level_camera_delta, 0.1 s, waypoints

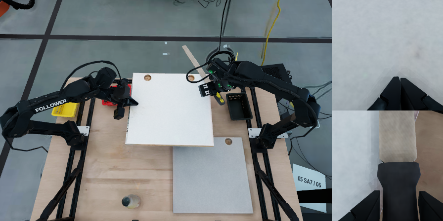R 212 789 462, -18 92 34, 94 6 35, 25. L -138 807 396, 77 64 0, 0 0 -100, 0. Camera 1025, 0 91 41, 100 0 0

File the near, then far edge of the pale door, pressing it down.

R510501503499500500475 L499502500499499502500
